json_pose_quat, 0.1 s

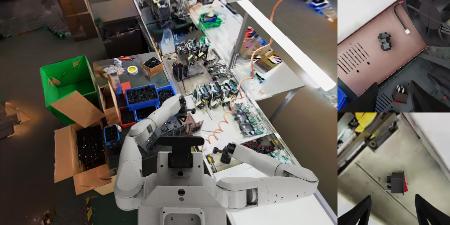R 363 -352 17, 3 5 -100, 93 -36 1, 58. L 667 -52 95, -21 -20 -96, -97 17 18, 44. Camera -175 23 1475, 55 3 -84, 3 -100 -2
{"right": {"position": [0.363, -0.352, 0.017], "rotation": [0.013, -0.826, -0.563, -0.025], "gripper": 0.058}, "left": {"position": [0.667, -0.052, 0.095], "rotation": [0.149, 0.644, -0.750, 0.007], "gripper": 0.044}}

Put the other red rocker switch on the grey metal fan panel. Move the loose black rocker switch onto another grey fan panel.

{"right": {"position": [0.368, -0.353, 0.019], "rotation": [0.012, -0.826, -0.563, -0.026]}, "left": {"position": [0.662, -0.016, 0.097], "rotation": [0.151, 0.615, -0.774, 0.018], "gripper": 0.045}}
